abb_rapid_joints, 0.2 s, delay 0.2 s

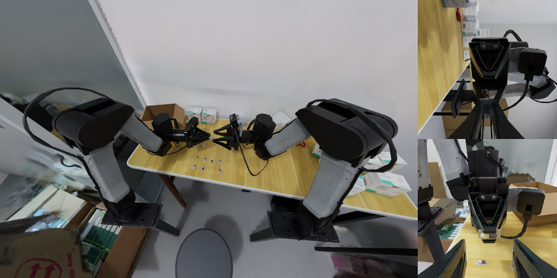R joints 26 109 37 71 -64 0, 279 -5 151, 0 100 -1, 100 0 -2, 48. L joints -21 108 34 72 69 -90, 281 35 147, 0 -100 -1, 3 -1 100, 11. Camera -83 -11 553, 65 7 -76, 7 -100 -4
T_ROB_R: MoveAbsJ [26.2,108.8,36.6,71.0,-63.8,0.2], vmax, fine, tool0;
T_ROB_R: g_MoveTo 48.1;
T_ROB_L: MoveAbsJ [-21.1,107.8,33.8,72.3,68.9,-90.1], vmax, fine, tool0;
T_ROB_L: g_MoveTo 10.7;

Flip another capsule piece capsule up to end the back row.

T_ROB_R: MoveAbsJ [26.2,108.8,36.6,71.0,-63.8,0.1], vmax, fine, tool0;
T_ROB_R: g_MoveTo 48.4;
T_ROB_L: MoveAbsJ [-21.1,107.3,33.7,72.4,68.7,-90.2], vmax, fine, tool0;
T_ROB_L: g_MoveTo 4.0;
